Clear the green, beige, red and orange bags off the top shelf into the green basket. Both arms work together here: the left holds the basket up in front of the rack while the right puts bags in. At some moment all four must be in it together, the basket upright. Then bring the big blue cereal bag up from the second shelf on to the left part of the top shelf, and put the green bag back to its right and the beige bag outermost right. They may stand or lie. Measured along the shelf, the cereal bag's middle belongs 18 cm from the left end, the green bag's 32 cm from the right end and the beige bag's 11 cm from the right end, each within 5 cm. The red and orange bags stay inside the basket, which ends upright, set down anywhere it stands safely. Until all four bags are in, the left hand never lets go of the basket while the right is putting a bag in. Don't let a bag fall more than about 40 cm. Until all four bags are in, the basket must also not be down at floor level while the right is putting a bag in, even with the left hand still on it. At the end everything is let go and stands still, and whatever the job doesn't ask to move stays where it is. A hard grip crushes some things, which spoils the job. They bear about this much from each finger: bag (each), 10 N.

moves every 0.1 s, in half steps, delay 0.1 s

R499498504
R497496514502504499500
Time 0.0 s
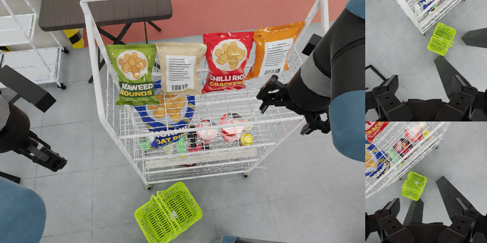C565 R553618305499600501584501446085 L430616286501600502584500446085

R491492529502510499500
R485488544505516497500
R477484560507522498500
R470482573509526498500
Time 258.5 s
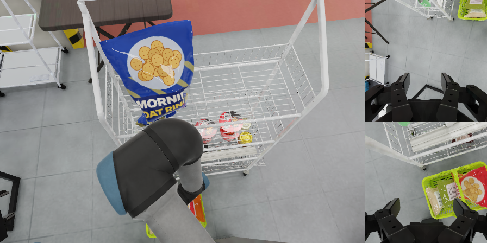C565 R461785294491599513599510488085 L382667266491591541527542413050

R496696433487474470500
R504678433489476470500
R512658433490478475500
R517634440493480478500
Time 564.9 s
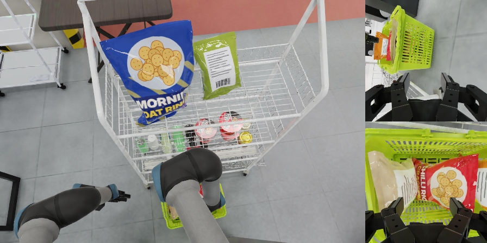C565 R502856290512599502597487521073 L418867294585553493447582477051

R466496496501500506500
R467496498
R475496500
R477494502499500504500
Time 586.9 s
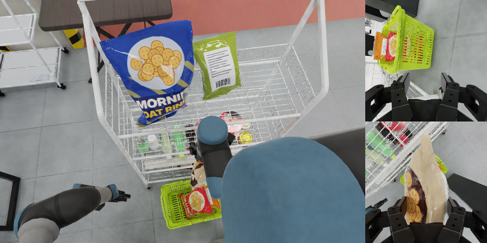C565 R522706305505600496581494442060 L418867294585553493447582477051

R566366490500520500500
R562376476500520500500
R556388466502518500500
R549402461502518500500
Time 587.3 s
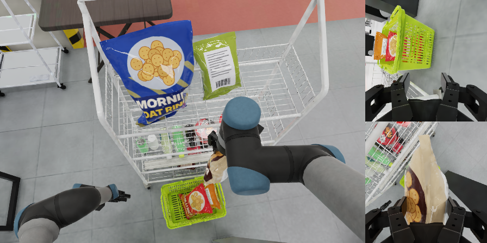C565 R534683302504600496573494432060 L418867294585553493447582477051

R542416457502516500500
R534432455500514500500
R524446461500510500500
R516462469500508500500
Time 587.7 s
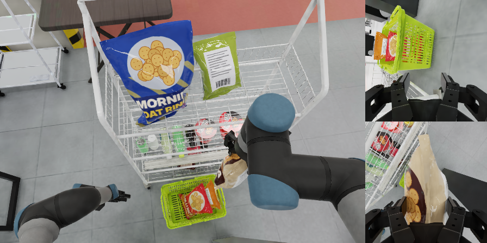C565 R542667293504600496565494424060 L418867294585553493447582477051

R511478482
R506490493
hold
hold
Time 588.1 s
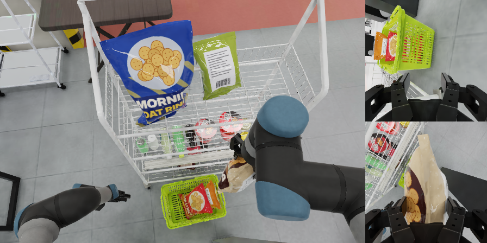C565 R543664291504600496564495423060 L418867294585553493447582477051

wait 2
R502496509
R507484531500506500500
R515468565498512500500
R525454601498518500500
R536448630498520500500
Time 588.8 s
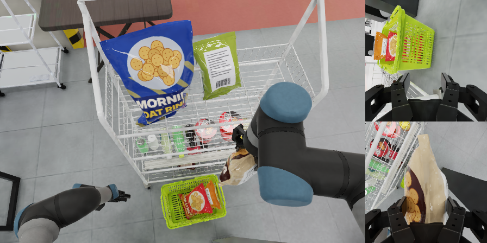C565 R545660299504600495560494420060 L418867294585553493447582477051

R547448654498524500500
R554454672498528500500
R562464684496530499500
R568478690496530499500
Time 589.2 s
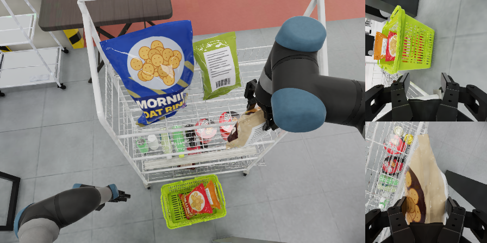C565 R553651327503600493547493412060 L418867294585553493447582477051

R573494687496530499500
R576508677498530500500
R574518660498528500500
R569526639498524500500
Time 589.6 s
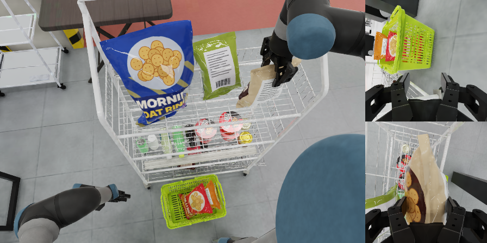C565 R568650364502600491528491404060 L418867294585553493447582477051

R559530613499520498500
R545528583499516498500
R529520550498510500500
R513510522
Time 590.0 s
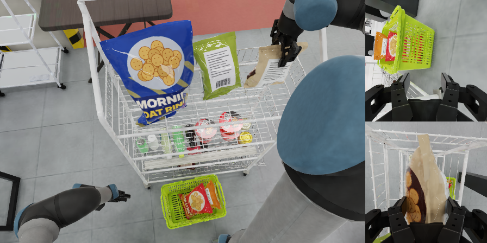C565 R576654380502599490518490402060 L418867294585553493447582477051

R502504507
R500500502
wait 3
R502504500
R502506500
R502506500
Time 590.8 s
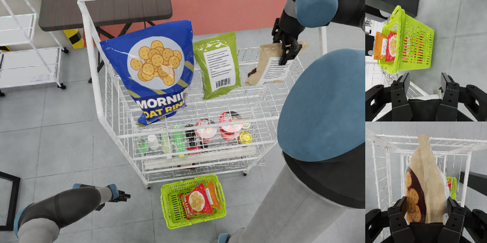C565 R578655382502599489517489402060 L418867294585553493447582477051

R502506499
R502508499
R502510499
R502508499
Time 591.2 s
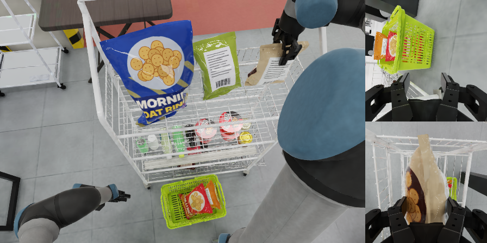C565 R578656382502599490517489402060 L418867294585553493447582477051

R502508499
R503508497
R503510497
R503508497
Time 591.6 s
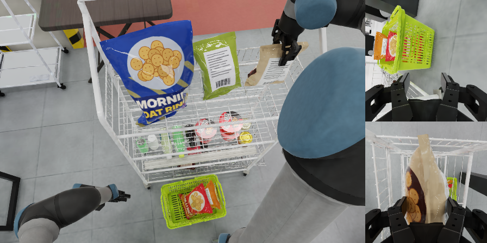C565 R578657382502599490517489402060 L418867294585553493447582477051

R502508499
R504508499
R505510497
R503508497
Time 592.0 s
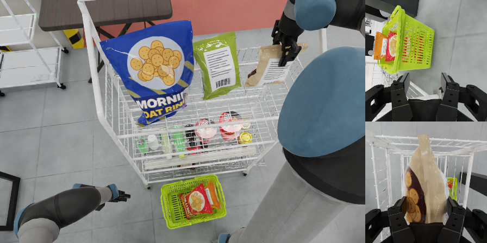C565 R578658382502599490517489402060 L418867294585553493447582477051

R501506496
hold
hold
hold
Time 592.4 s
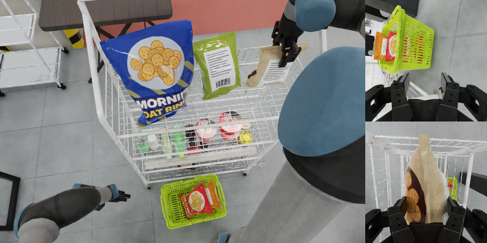C565 R579658382502599489517489402060 L418867294585553493447582477051

hold
hold
R502502500
R502504500
R500506500
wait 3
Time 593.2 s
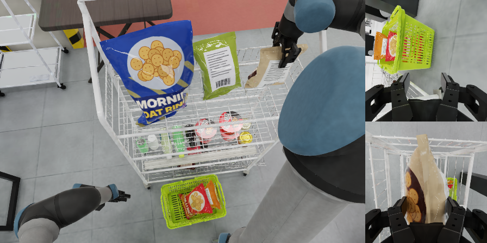C565 R579659382502599489517489402060 L418867294585553493447582477051

hold
hold
hold
R500504500
R500506500
R500506500
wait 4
R498504500
R498506500
R500508500
R500506498
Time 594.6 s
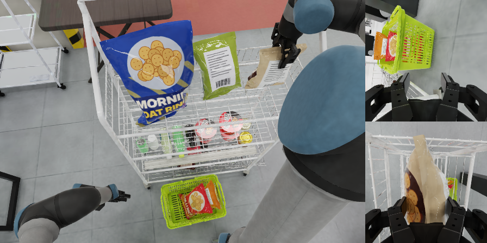C565 R579660382502599490517489402060 L418867294585553493447582477051

R499504498
R499504498
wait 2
R500504498
R500506498
R500508498
R500508498
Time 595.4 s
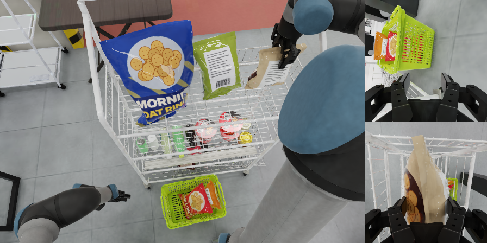C565 R579661382502599490517490402060 L418867294585553493447582477051

R499506498
R499506498
R499506498
R500506498
R500506498
R499506498
R499506498
R500506498
R500506498
R499506498
R499506498
R500506498
R500506498
R499506498500500500525
R500506498500500500525
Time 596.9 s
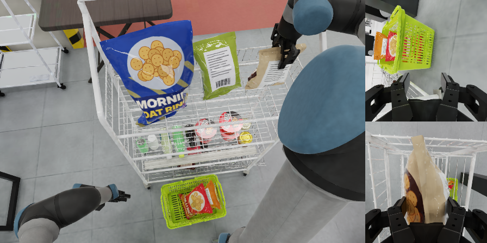C565 R579661382502599490517490402061 L418867294585553493447582477051

R500502498502500500523
R500494502504500501511
R501480504514500501500
R502468509524500504500
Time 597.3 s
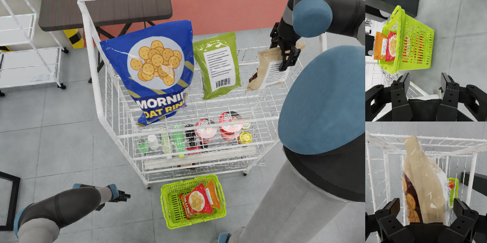C565 R579661382501600491517491402085 L418867294585553493447582477051

R502468507522500503500
R500474516524500504500
R499478522526500504500
R497484530528500505500
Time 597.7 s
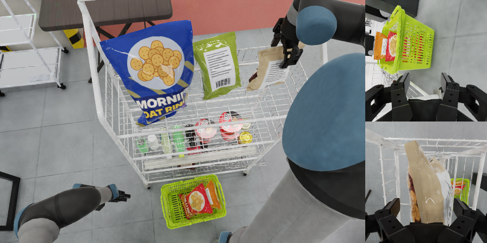C565 R578658384499600505517505402085 L418867294585553493447582477051

R497490528520500503500
R498496526514500501500
R499498522512500501500
R499500520510500500500
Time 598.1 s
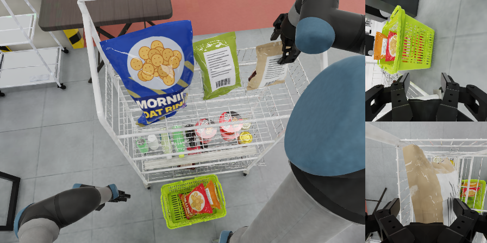C565 R578657389497599517517517403085 L418867294585553493447582477051

R498496518510500502500
R498494516508500502500
R498490516508500502500
R499492514508500500500
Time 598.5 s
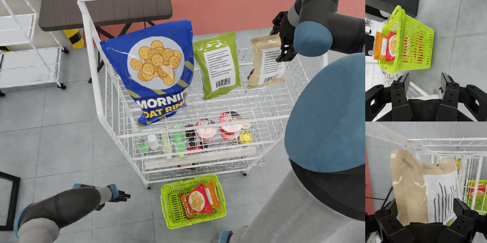C565 R577657392496598522517522404085 L418867294585553493447582477051

R499490514508500500500
R499490514508500502500
R499490512506500501500
R499490512506500501500
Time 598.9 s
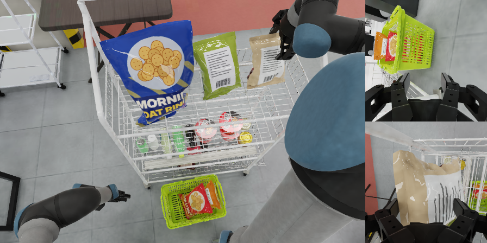C565 R577657394495597525517526405085 L418867294585553493447582477051

R499490512506500499500
R499490512506500499500
R500492508
R499494506504500501500
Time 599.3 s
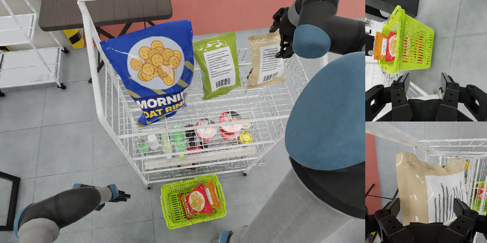C565 R577656396495596528517529406085 L418867294585553493447582477051

R497494505
R498492508504500501500
R498492508
R498492508506500501500
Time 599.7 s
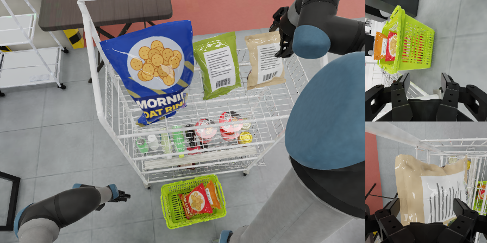C565 R577655396495595529516530406085 L418867294585553493447582477051

R498492508
R500490508
R500488510504500499500
R500488510
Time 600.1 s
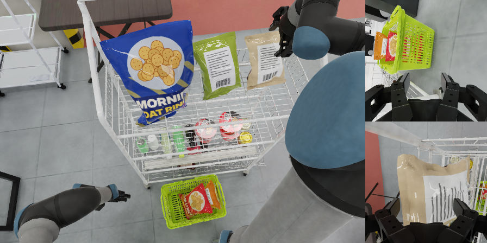C565 R577655397494595531516532406085 L418867294585553493447582477051

R498490510506500499500
R499492506
R499492504
R500492502
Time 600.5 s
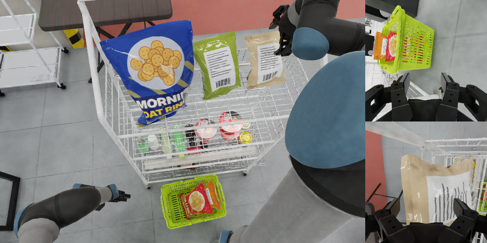C565 R577655398494594533516534407085 L418867294585553493447582477051

R500492502
R500494502
R500494502
R500496502
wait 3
R502490490
R514470460
R525446414
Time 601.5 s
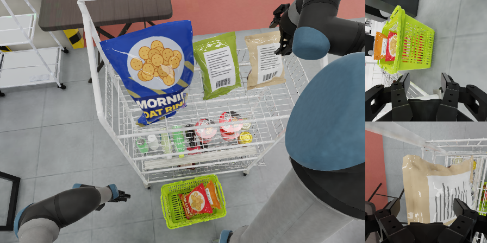C565 R577652396494594534516534407085 L418867294585553493447582477051

R535430368
R531428333
R524436310
R510452301
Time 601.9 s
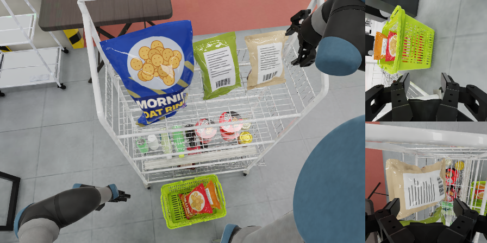C565 R582640373494594534516534408085 L418867294585553493447582477051

R496470305
R484492321
R480508349
R479516386
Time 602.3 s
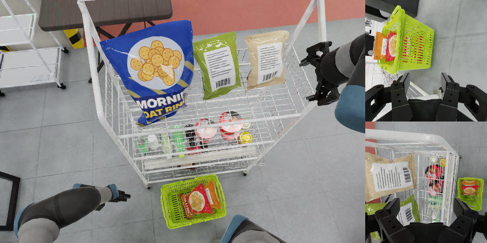C565 R581635339495594534516535408085 L418867294585553493447582477051

R484516430
R494512468
R499508489
R501506496
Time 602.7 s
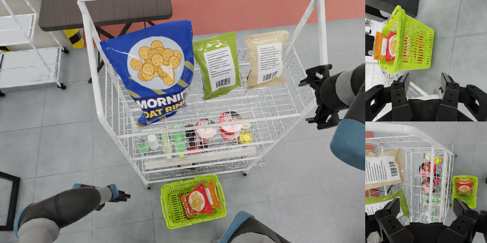C565 R579636327495594534516535408085 L418867294585553493447582477051

R499506498
R499506498
R499506498
R500504498
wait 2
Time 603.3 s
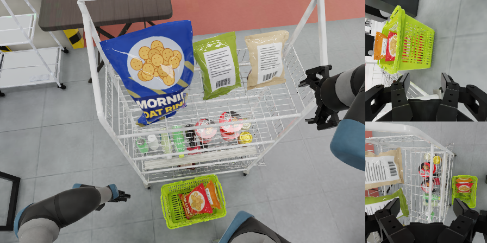C565 R579637327494594534516534408085 L418867294585553493447582477051

hold
hold
hold
hold
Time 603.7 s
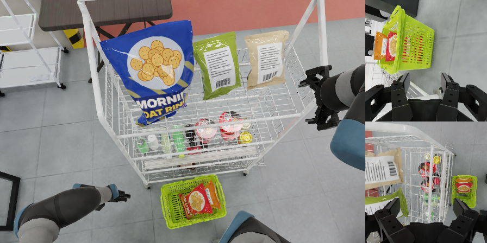C565 R579637327494594534516534408085 L418867294585553493447582477051

hold
hold
hold
hold
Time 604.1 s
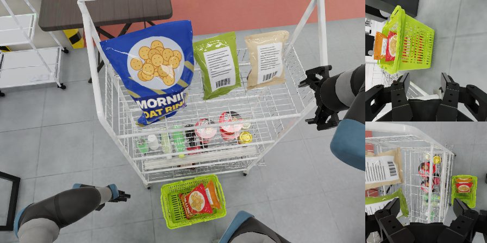C565 R579637327494594534516534407085 L418867294585553493447582477051

hold
hold
hold
hold
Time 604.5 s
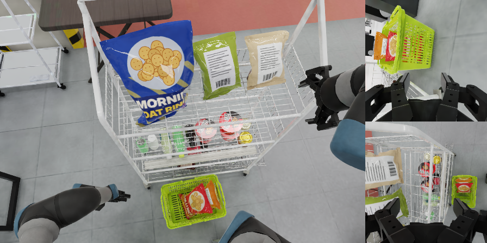C565 R579637327494594534516534407085 L418867294585553493447582477051

done
